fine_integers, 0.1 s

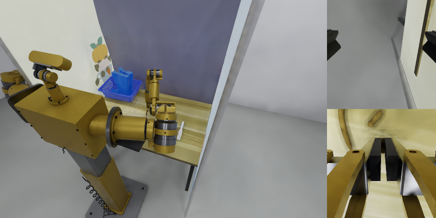R 483 -168 33, 0 -1 -100, 23 -97 1, 5. L 344 487 164, -2 0 -100, 0 -100 0, 91. Camera -390 -581 995, 68 24 -69, 33 -94 0
48289,-16843,3250,31136,3557,-31,459,34432,48657,16432,31413,25,-365,9100

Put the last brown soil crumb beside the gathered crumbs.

48347,-16820,2434,31158,3466,82,179,34433,48642,16432,31411,21,-364,9100
